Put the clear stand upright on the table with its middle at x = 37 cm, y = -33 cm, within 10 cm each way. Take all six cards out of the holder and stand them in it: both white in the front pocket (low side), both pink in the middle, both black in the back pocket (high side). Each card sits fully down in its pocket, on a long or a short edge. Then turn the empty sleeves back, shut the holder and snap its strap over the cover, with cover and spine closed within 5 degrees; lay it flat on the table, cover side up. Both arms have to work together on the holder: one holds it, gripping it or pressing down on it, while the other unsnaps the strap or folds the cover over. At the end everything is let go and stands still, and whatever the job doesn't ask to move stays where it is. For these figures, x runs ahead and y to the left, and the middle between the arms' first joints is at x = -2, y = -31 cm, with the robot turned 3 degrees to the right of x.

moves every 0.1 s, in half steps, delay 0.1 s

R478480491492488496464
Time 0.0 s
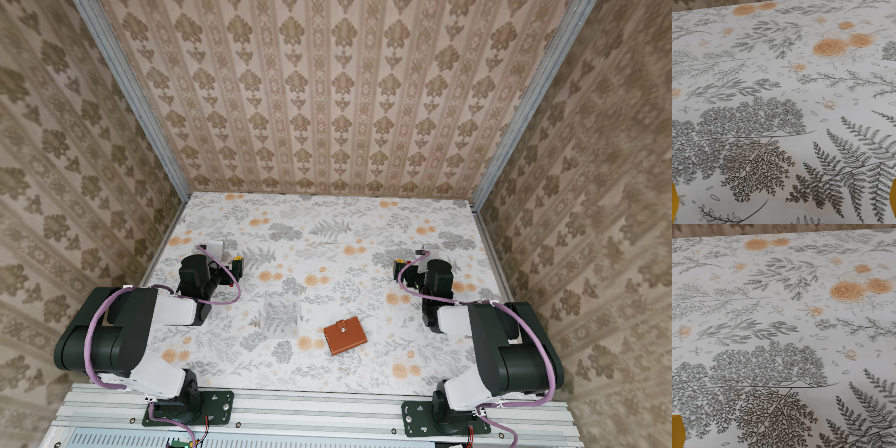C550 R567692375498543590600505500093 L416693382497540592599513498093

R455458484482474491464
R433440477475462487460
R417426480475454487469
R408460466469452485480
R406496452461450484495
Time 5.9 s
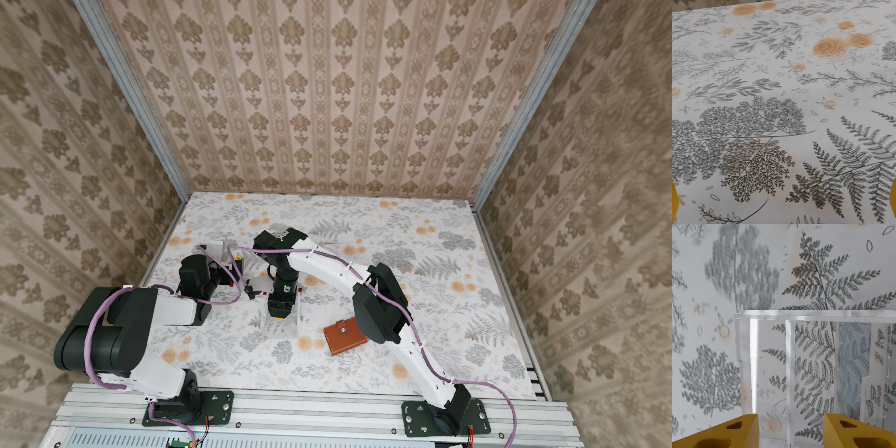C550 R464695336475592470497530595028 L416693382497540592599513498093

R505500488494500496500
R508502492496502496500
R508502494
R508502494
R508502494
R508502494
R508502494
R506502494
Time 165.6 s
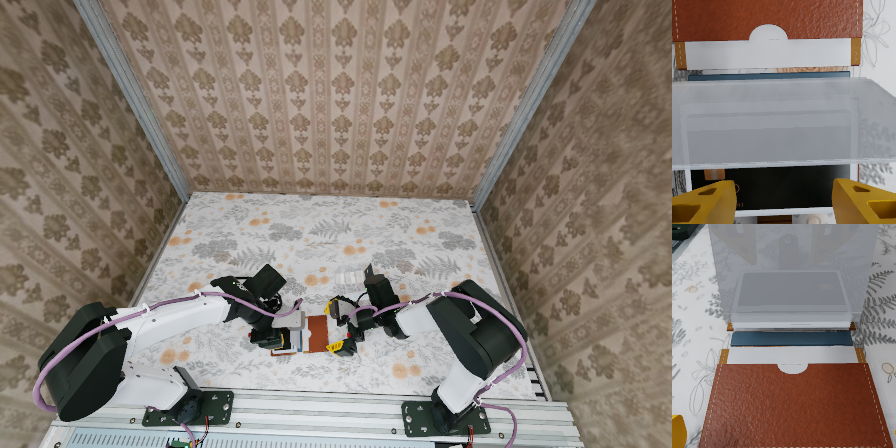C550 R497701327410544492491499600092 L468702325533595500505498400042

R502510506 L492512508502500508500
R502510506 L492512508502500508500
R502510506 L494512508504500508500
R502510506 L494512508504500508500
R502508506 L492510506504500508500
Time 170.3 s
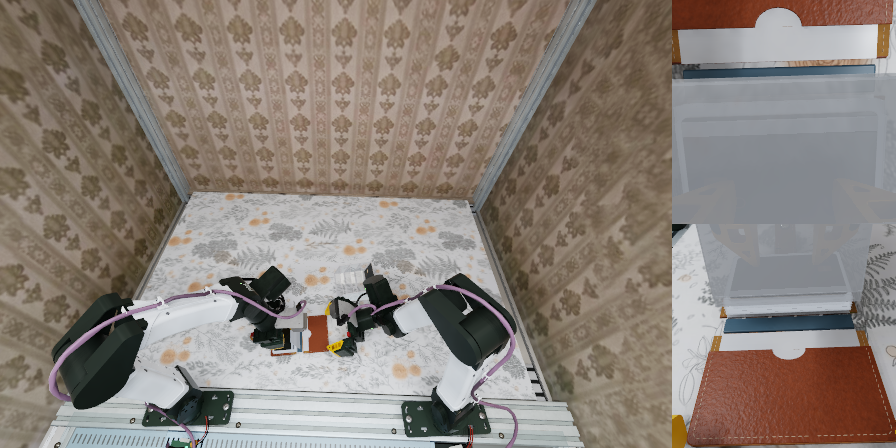C550 R498705328411544491492503600092 L467706326528596500504499400042

R498496502506498502500 L500520500
R498496502506498502500 L500518500
R498496502506498502500 L500518500
R498496502 L500518500
R498496502 L500518500
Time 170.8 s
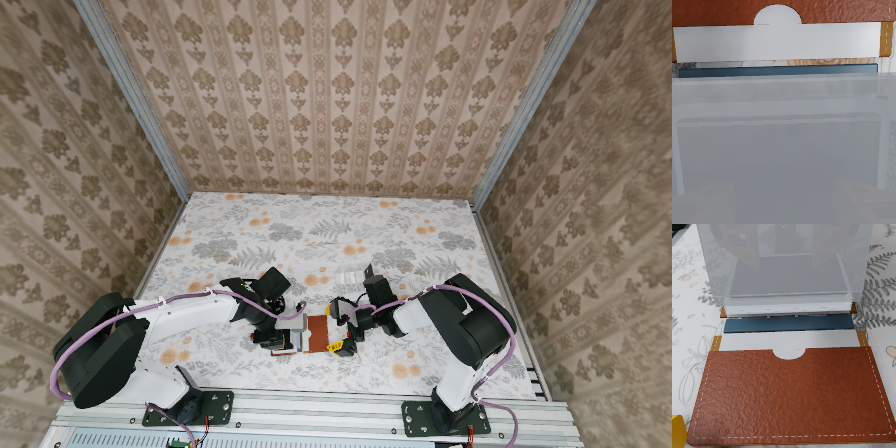C550 R498705328411544491491503600092 L467707326528596501505499400042

R498496502 L500518500
R498496502 L500518500
R498496502 L500518500
L500518500
L500518500
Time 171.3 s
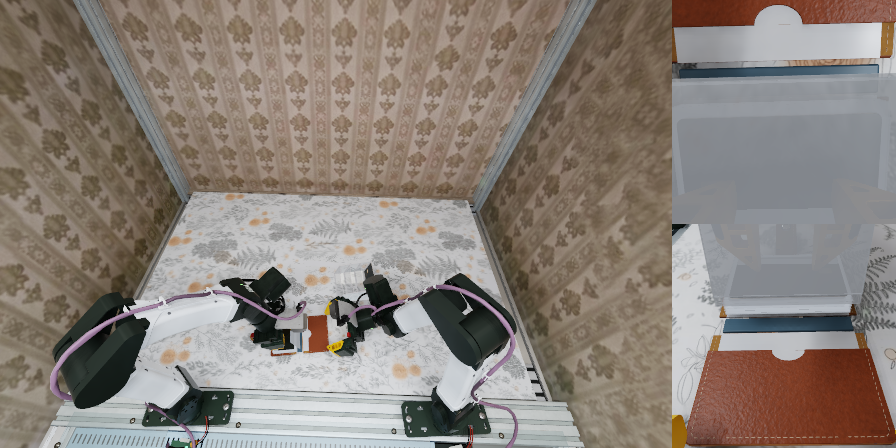C550 R498705328411544491491501600092 L468707326528596501505499400042

L500518500
L500518500
L500518500
L500518500
L508516500
L516516499
L524516501
L530516503
L536516502
L534514500
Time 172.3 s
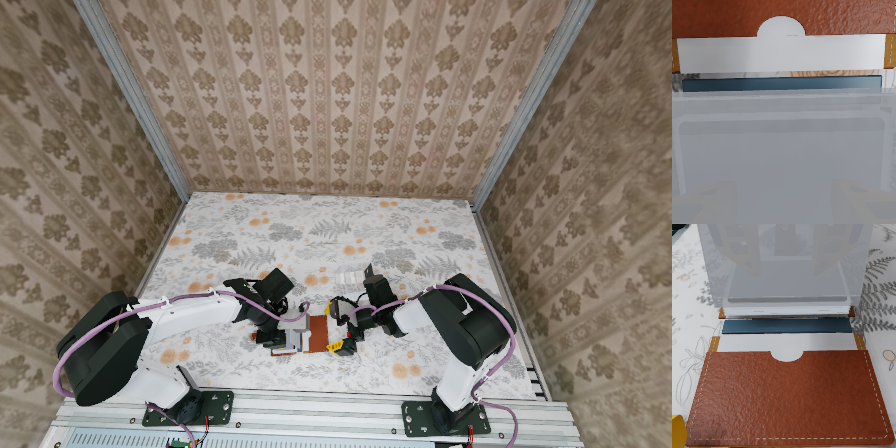C550 R497705328411544492491501600092 L469707326527596502505501400041

L528514501
L528514501
L530514501
L528514499
L522514499
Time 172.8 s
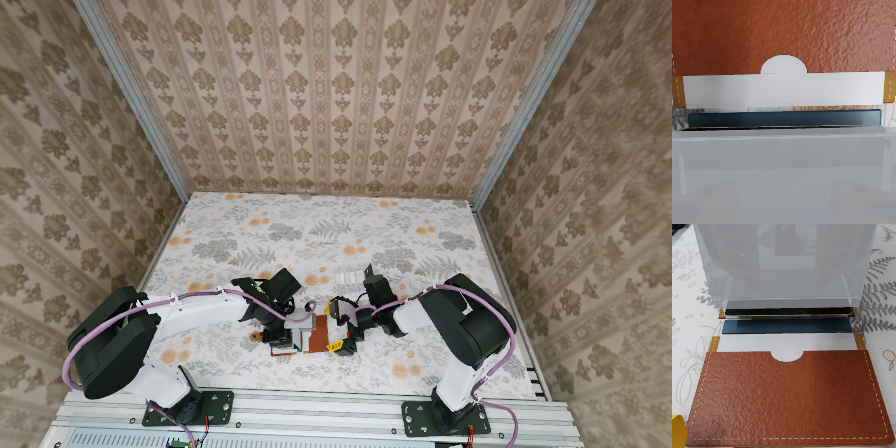C550 R497705328411544492491501600092 L474707327527596502505501400041

L516514499
L514514499
L514514497
L514514497
L514514497
L514514497
L512514497
L512514499
L512514497
L512514497
L512514497
L512514497
L520512499
L524512499
L524512499
L518512499
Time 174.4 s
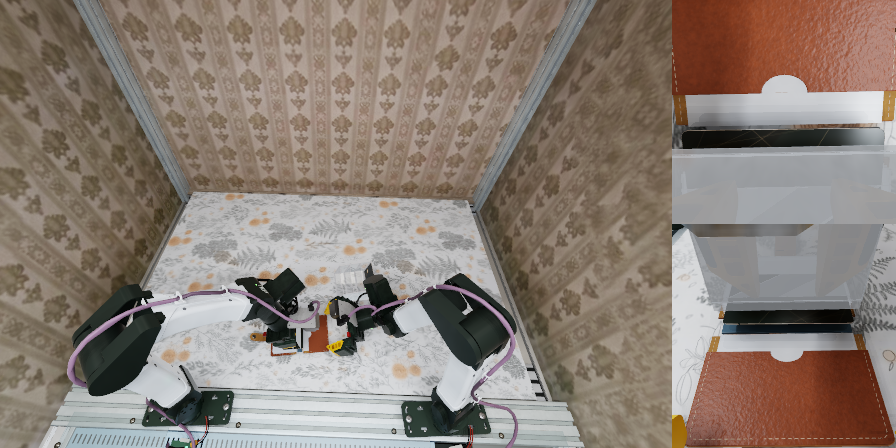C550 R497705328411544492491501600092 L475707327528596502505501400041

L512512497499500482500
L510510498501500468500
L510508498500500454500
L510508496500502448500
R488500499 L510506496502506448500
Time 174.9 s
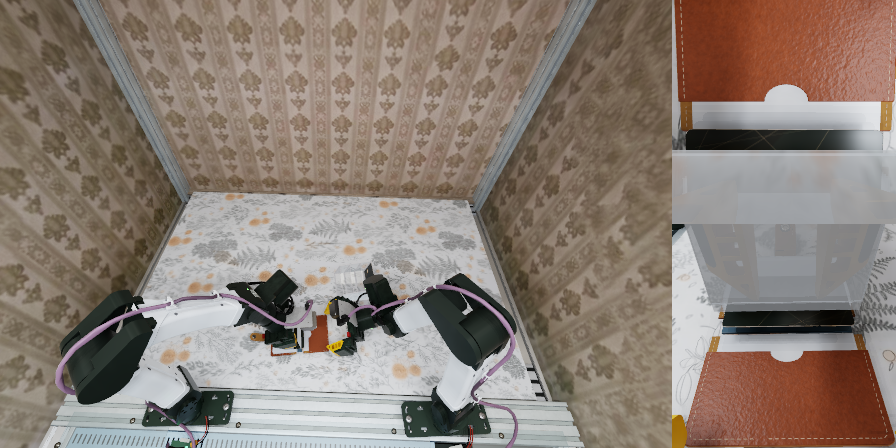C550 R497705328411544492491501600092 L476707327540592504508501400041

R478502497 L508506494504508448500
R470502499 L506504494504508450500
R464506498 L504504492504508450500
R466514502498504496500 L502504492504508454500
R472522503496506494500 L500504490502508460500
